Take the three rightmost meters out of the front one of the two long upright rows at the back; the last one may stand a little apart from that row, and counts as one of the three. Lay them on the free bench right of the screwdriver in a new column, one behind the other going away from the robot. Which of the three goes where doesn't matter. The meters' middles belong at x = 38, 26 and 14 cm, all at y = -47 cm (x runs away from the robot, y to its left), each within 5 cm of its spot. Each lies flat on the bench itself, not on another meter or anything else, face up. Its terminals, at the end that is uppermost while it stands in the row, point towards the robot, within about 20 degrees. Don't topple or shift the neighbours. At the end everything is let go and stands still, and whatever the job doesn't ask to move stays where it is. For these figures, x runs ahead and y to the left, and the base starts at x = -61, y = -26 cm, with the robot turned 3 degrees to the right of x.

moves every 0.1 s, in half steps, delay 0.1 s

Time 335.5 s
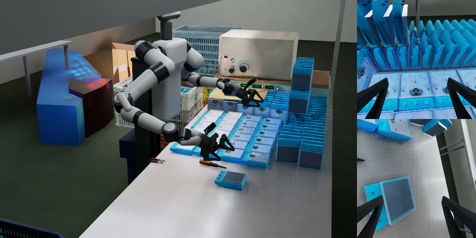C520 R550679629583555512553431450089e437635671 L614670770585536461458500409089e507648839

R538480529517516506500
R549480532521522509500
R545480534517516506500
R547478533516516504500
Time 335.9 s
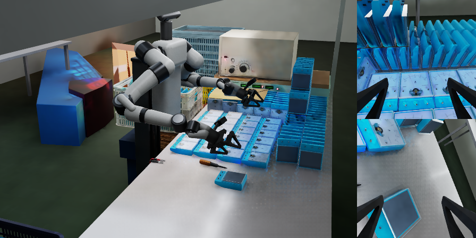C520 R558676635581558508549441435089e438637672 L614670770585536461458500409089e507648839

R554482533521522509500
R549482536517516506500e533502490
R552474530515516503500e540500489
R557480527517522506500
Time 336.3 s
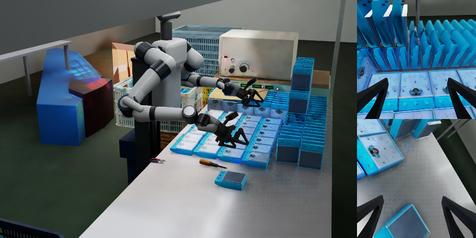C520 R566675641578562506544452424089e443639671 L614670770585536461458500409089e507648839

R551480533515516503500
R553476527514518501500
R556484525517524506500
R552484530514516504500
